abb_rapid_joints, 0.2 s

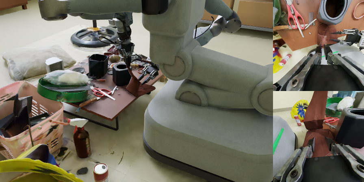R joints -105 58 23 106 2 17 -47, 176 -56 34, 29 87 -40, 95 -32 0, 37. L joints -23 -60 76 -128 -167 11 -75, 211 18 161, -9 -5 -99, -36 -93 8, 9. Camera -356 1030 709, 39 -76 -52, -89 -46 0
T_ROB_R: MoveAbsJ [-104.8,57.5,23.1,106.4,1.9,16.7,-46.9], vmax, fine, tool0;
T_ROB_R: g_MoveTo 37.3;
T_ROB_L: MoveAbsJ [-22.9,-60.4,75.5,-128.0,-166.6,10.9,-74.6], vmax, fine, tool0;
T_ROB_L: g_MoveTo 9.2;

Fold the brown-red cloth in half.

T_ROB_R: MoveAbsJ [-104.6,57.2,23.5,104.1,2.6,19.1,-47.5], vmax, fine, tool0;
T_ROB_R: g_MoveTo 35.8;
T_ROB_L: g_MoveTo 0.0;
